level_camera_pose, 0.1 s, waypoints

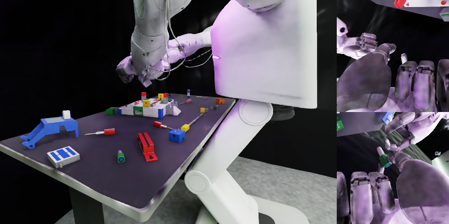R -166 -1 885, -48 50 -72, 79 -11 -61, 14, tips -36 -84 195, -33 -104 195, -18 -75 99, 1 -78 90, 19 -87 80. L -172 39 830, -6 52 85, -99 -13 1, 25, tips -43 79 196, -41 112 196, -17 75 101, 3 76 93, 21 82 84. Camera 243, 0 26 97, 100 0 0
R458500471452550428579489439014t500500500i500500500m500500500r500500500l500500500 L457510458494552585401487501025t500500500i500500500m500500500r500500500l500500500

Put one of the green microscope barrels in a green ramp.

R459495472452556432585513450000 L457510458494552585401487501027t500501500i500499500
